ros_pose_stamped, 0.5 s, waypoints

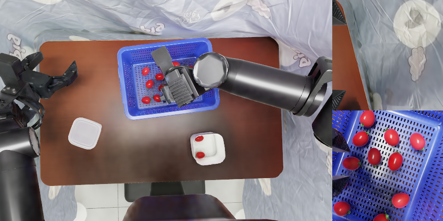R 243 -28 68, 0 0 -100, 42 -91 0, 42. L 369 342 162, 77 -21 -60, -28 -96 -2, 103. Camera 169 23 788, 2 -3 -100, -2 -100 3
right_pose: {position: {x: 0.2427, y: -0.0276, z: 0.0678}, orientation: {x: 0.977, y: 0.214, z: -0.002, w: 0.001}}
right_gripper: {position: 0.0422}
left_pose: {position: {x: 0.3692, y: 0.3423, z: 0.1621}, orientation: {x: 0.885, y: -0.131, z: 0.444, w: 0.053}}
left_gripper: {position: 0.1030}

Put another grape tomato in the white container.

right_pose: {position: {x: 0.2432, y: -0.0262, z: 0.0300}, orientation: {x: 0.975, y: 0.222, z: -0.001, w: -0.004}}
right_gripper: {position: 0.0425}
